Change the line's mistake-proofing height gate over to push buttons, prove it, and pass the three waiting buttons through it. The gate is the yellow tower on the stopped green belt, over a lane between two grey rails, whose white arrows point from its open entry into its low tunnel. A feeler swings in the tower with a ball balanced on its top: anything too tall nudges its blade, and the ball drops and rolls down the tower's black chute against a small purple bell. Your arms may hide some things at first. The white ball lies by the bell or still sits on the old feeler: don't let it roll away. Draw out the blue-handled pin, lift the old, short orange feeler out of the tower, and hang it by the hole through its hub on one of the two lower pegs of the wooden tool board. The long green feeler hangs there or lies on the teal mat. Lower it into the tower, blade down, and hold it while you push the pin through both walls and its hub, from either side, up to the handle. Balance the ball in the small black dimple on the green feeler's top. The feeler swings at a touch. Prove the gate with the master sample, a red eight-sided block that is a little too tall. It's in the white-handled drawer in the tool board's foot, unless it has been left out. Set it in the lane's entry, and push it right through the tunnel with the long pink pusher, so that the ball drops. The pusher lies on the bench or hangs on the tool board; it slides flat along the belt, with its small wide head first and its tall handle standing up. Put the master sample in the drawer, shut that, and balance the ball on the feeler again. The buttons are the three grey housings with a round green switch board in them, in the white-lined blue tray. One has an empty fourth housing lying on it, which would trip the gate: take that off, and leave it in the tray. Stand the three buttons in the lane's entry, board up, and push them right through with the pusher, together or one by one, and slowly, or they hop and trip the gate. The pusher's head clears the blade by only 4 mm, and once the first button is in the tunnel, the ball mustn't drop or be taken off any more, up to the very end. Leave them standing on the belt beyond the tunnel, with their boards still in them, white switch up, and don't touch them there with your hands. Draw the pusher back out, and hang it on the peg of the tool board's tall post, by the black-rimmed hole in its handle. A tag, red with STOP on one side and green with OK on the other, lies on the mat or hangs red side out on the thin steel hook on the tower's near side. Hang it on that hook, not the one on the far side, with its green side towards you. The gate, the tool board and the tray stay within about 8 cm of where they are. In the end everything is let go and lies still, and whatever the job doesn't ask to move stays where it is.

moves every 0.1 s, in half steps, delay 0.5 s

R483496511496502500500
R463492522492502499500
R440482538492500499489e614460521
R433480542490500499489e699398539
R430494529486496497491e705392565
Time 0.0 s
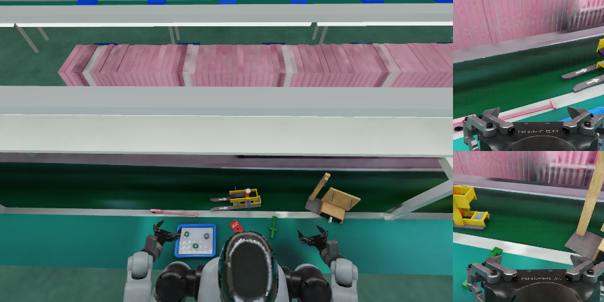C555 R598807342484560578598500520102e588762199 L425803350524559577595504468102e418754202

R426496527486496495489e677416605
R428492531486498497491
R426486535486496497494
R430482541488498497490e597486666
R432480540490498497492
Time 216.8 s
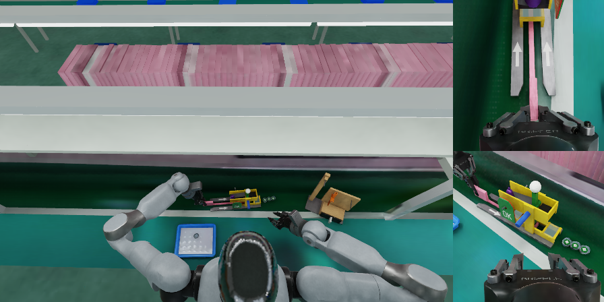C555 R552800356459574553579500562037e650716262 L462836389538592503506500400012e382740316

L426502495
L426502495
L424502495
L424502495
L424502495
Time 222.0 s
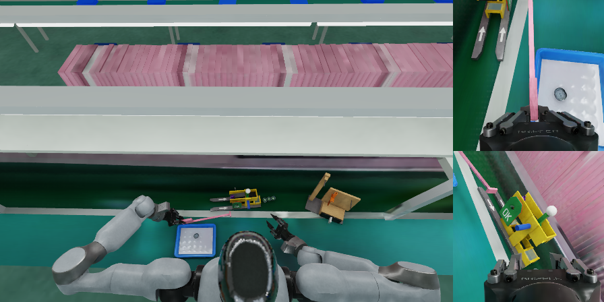C555 R549802354459545579542432560045e650717266 L441819356551586509516501401012e366714278

R500510494517490487500 L574488467500492494490
R498510494509494491500 L551490477
R502508494512494493500 L553492477500496496490
R498506494515490491500e498512506 L561490480500490498490
R500512494517490487500 L578488469500492496490
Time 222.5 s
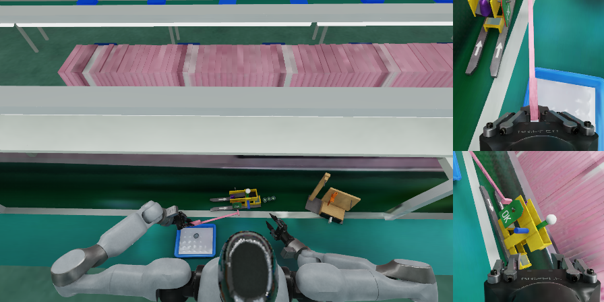C555 R548802354456537582531421553047e650718269 L455817351552584513523501403012e366713277

R500506498511494491500 L553490477
R498506498512494493505 L553492479500496496490
R498502496517492491505 L561490486500490496490
R498510494517490487500 L581486477500492494490
R500510494509494491500 L553492485
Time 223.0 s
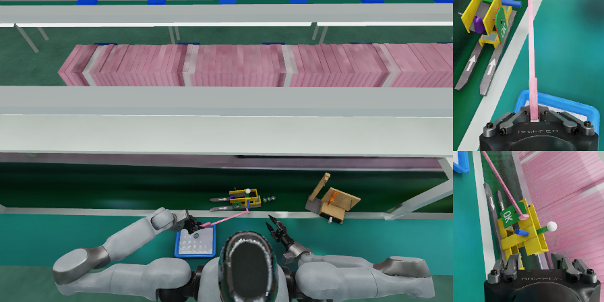C555 R548803353453531583521413544047e650720272 L467815347553583518530501405012e366715279

R500506496511492491500 L553492487500496496490
R498506494517490489500 L562492496502490496490
R500510496519490489500 L580488491502490496490e520554559
R500510494510494493500 L552492493e515532541
R500508496511494491500e500508498 L552490497500496496490
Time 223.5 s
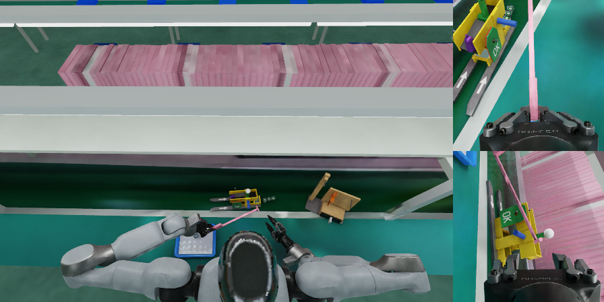C555 R547803352449523583511406533051e649723276 L482812344554581522537501407012e367722287

R498504494517490489500 L561492508500490498490
R500506498519490487500 L577490507502490498490
R502506500511494491500 L548494503
R500504498512494493500 L546494505500496498490
R498504496517490491500 L559494518500490498490e549526573
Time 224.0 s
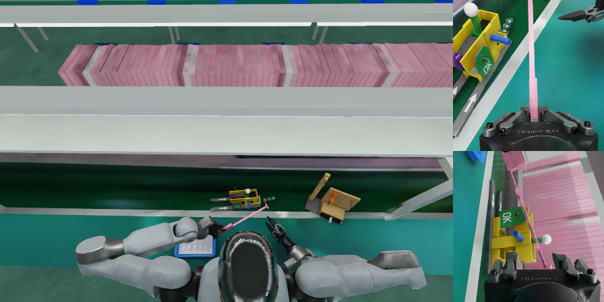C555 R546804351445517582502402521051e649725278 L495811344553580527544501410012e371730297

R498508496519490487500 L574492523502490496490e564530588
R500508496511494491500 L543496517502494498490
R498506496510494493505 L539498516502494500490
R498504494511492491505 L545498519502492500490
R500506496511492491500e500508494 L553494519500492498490e556498563
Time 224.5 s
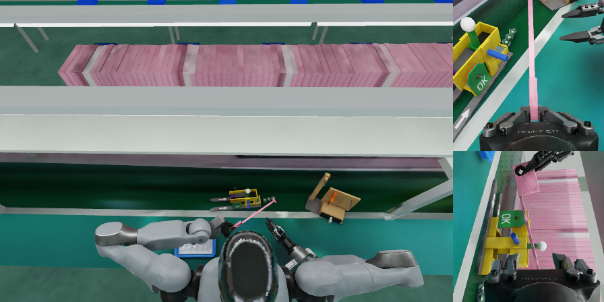C555 R546804351439509579491400504051e648727280 L512809347552579532552500415012e382738316

R500504498512494493500e499510492 L539496518500492498490e546480557
R502504502508498495500 L527498516
R502502500506498496500 L521502509500496500490
R498500500506496496500 L519500511e528480530
R500500502506498498500 L519496509e526468532
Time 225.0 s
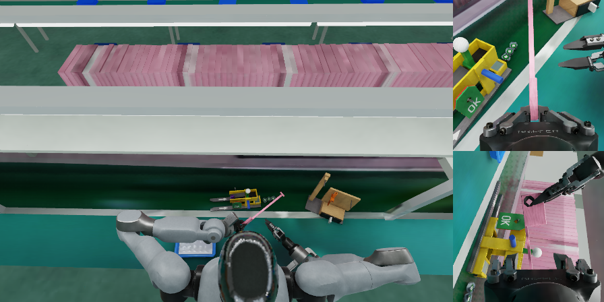C555 R545805350435505576484401493056e648729281 L524808351551578536558500418012e394742330

R502500502506498498500 L513498509502498500490
R500502500 L510500505
R500502500504498498500 L510502503e519480521
R498500500504498498500e501506488 L512500505500498500490e521474523
R500500500504498498500e501506486 L512498507
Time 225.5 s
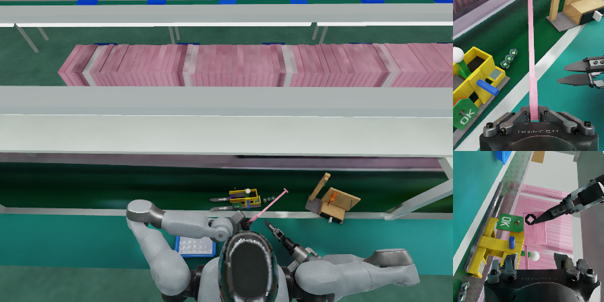C555 R545806350433504575482402488056e648730281 L528808353550578537560500420012e401739338

L506500504
hold
hold
hold
R491500513
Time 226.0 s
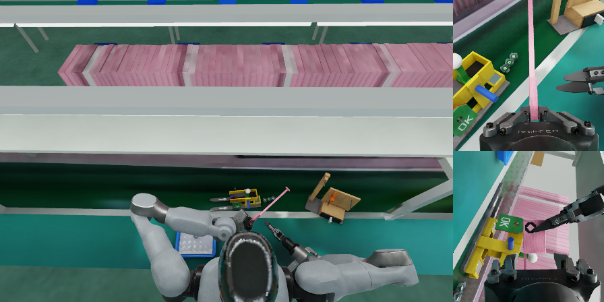C555 R544806350432502573480403485056e648731280 L532807354550578538561500420012e405735342

R480500527
R474498534498500502500
R478498531498502504500
R482498525
R485500517e496516498
R491500515e497514492
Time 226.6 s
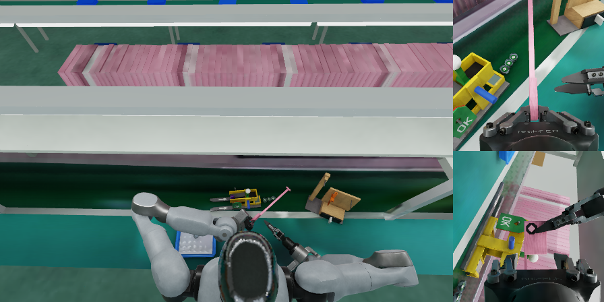C555 R543806352432503573480403485056e647732281 L532807354550578538561500421012e406735343

R493500512
R493500512
R491500511
R491500513498500502500
R491500513
